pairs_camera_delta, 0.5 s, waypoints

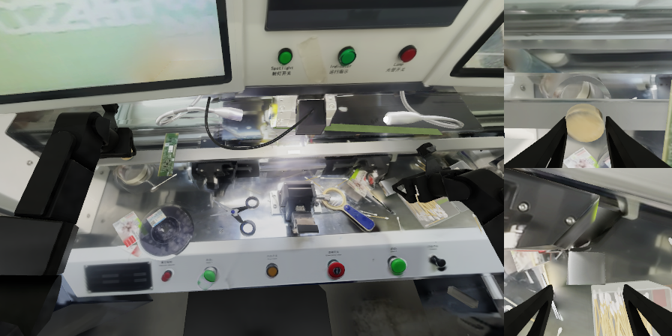R 444 47 641, -14 6 99, 95 -27 15, 72. L -346 -44 614, -4 23 97, 100 -3 5, 38. Base. Camera 642, 0 -50 -87

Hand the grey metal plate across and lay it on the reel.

R: position x=+0 y=+0 z=-1 rotation rx=+0.6 ry=-0.3 rz=-0.2 grip=+1 | L: position x=-6 y=+2 z=-1 grip=+21 | base forward=+0 left=+0 turn_left=+0.0
